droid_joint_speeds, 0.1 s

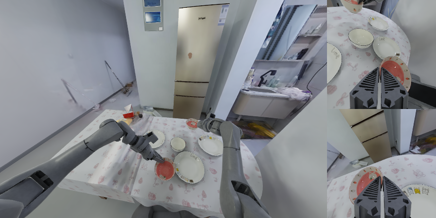R joints -41 5 16 -110 32 -68 -27, 666 -300 113, 74 -6 -67, -35 -89 -30, 7. L joints 34 49 31 -125 -28 70 -49, 367 30 89, -3 -61 -79, -88 -36 31, 6. Base. Camera 48 24 696, 84 -1 -55, -1 -100 0

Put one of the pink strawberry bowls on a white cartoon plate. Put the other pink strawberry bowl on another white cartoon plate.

[0.00, 0.00, 0.00, 0.00, 0.00, 0.01, 0.00, 1.00, 0.00, 0.00, 0.00, -0.01, -0.01, 0.00, 0.00, 1.00, 0.000, 0.000, 0.00]
